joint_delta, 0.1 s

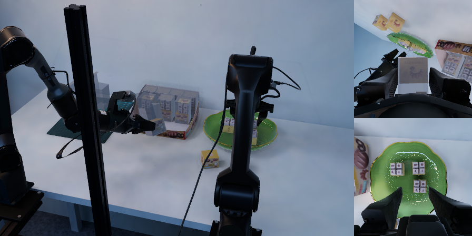R joints 2 113 -79 0 39 0, 455 -271 86, 33 3 -94, 5 -100 -1, 61. L joints -44 97 -24 6 -49 -29, 267 8 134, 60 -71 -37, 58 70 -42, 47. Camera -732 -358 803, 82 23 -52, 26 -96 0

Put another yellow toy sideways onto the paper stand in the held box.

R491512487491509504501 L507515503518492471490
